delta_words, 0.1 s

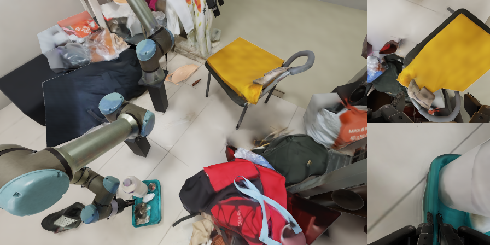R -358 1080 114, 27 93 25, 94 -30 13, 7. L 139 383 797, 46 88 -13, 30 -1 95, 88. Camera 1157, -4 86 52, 100 5 0

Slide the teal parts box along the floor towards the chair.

R right 6 up 1 away 9 ccw 5 close 7
